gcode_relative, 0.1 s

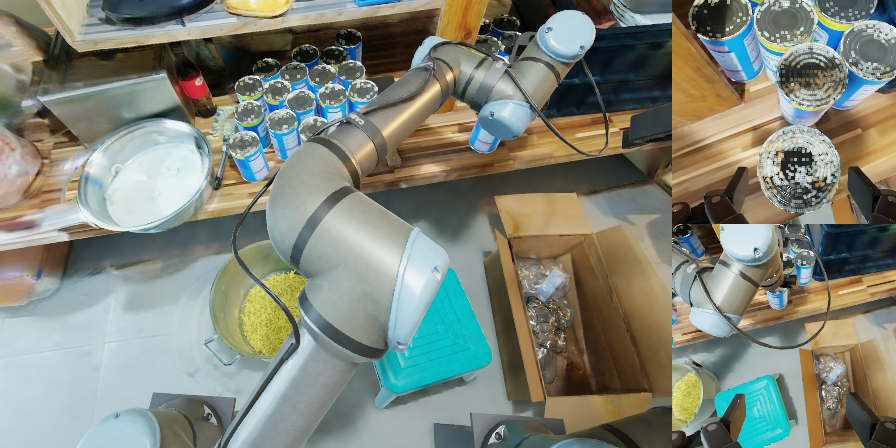R 376 -359 415, 45 1 -89, -2 -100 -1, 87. L 710 -321 114, 40 -7 -91, -16 -99 0, 87. Camera 80 -4 763, 45 6 -89, 6 -100 -4

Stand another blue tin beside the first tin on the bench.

T2 G91 G1 X-2.4 Y0.3 Z4.9 A0.0 B0.0 C0.0 S87.6
